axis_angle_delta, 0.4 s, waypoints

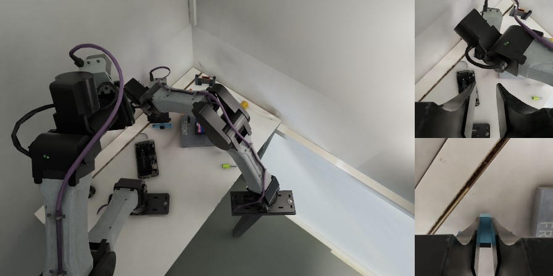R 317 145 32, 53 0 -85, 1 -100 1, 13. L 164 182 325, 85 -9 -51, 0 -99 17, 26. Camera -192 -8 837, 47 -2 -88, -2 -100 1

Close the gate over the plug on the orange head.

right position: 0.1 0.2 2.2; rotation: 0.70 -0.65 -0.30 1.7; gripper: 0.0
left position: 0.0 0.0 0.0; rotation: -0.77 -0.42 0.48 0.1; gripper: 2.7
